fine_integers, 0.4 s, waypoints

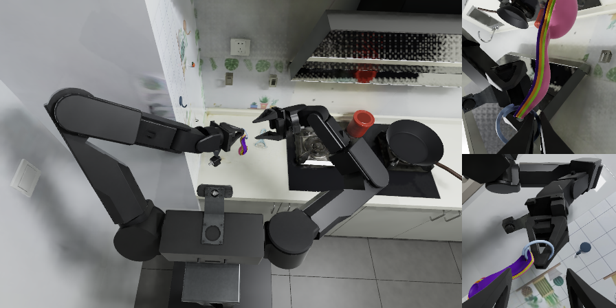R 345 -116 537, -44 90 7, 57 22 79, 52. L 336 -61 532, 50 -77 -39, 70 63 -34, 6. Camera -185 -45 1271, 51 1 -86, 5 -100 1
34547,-11554,53651,-1767,-17288,-15824,5231,33563,-6076,53219,6297,19865,-8765,551

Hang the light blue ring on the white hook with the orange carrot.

32380,-7847,54141,205,-16984,-13709,5326,33563,-6076,53219,6281,19862,-8773,0
